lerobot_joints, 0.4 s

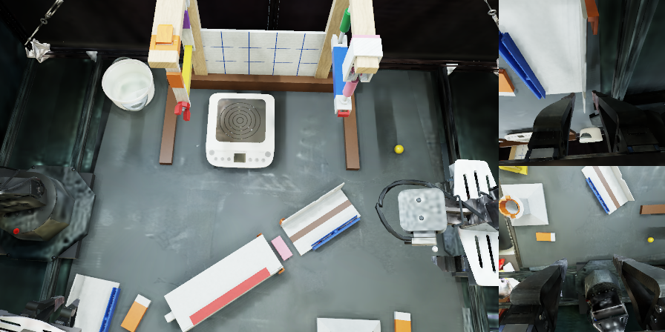R joints 16 -29 19 -2 89 16, -64 -240 277, 1 17 -99, 100 2 1, 60. L joints -76 6 39 10 71 18, -180 373 42, 48 -6 -88, 16 99 2, 23. Camera -183 23 836, 36 2 -93, 5 -100 0
{"right_j1.pos": 15.8, "right_j2.pos": -28.9, "right_j3.pos": 19.3, "right_j4.pos": -2.3, "right_j5.pos": 89.2, "right_j6.pos": 16.1, "right_grip.pos": 99, "left_j1.pos": -75.7, "left_j2.pos": 5.9, "left_j3.pos": 39.1, "left_j4.pos": 10.0, "left_j5.pos": 71.2, "left_j6.pos": 18.0, "left_grip.pos": 37}

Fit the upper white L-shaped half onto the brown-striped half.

{"right_j1.pos": 15.8, "right_j2.pos": -28.9, "right_j3.pos": 19.3, "right_j4.pos": -2.3, "right_j5.pos": 89.2, "right_j6.pos": 16.1, "right_grip.pos": 99, "left_j1.pos": -74.9, "left_j2.pos": 7.4, "left_j3.pos": 41.6, "left_j4.pos": 10.5, "left_j5.pos": 68.4, "left_j6.pos": 17.5, "left_grip.pos": 37}
